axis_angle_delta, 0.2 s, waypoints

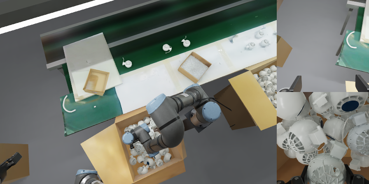R 169 44 -75, 0 0 -100, -97 26 0, 61. L 372 537 544, 49 0 -87, 2 -100 1, 87. Camera 81 22 1379, 26 -18 -95, -57 -82 0

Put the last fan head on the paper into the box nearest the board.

right position: -0.5 0.0 -3.6; rotation: -0.03 0.00 1.00 0.9; gripper: 2.1
left gripper: 8.7
